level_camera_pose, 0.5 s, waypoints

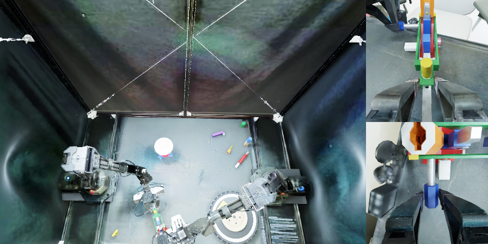R -3 1172 -28, -23 97 -8, -34 0 94, 20. L -119 1170 81, 28 59 -76, -94 1 -34, 19. Camera 1238, 2 90 44, 100 -2 0
R499793243477597492466500594020 L470793270528559424406501466019

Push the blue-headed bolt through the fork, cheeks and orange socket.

R498793242477597492466499594000 L470793270528559424406501466000
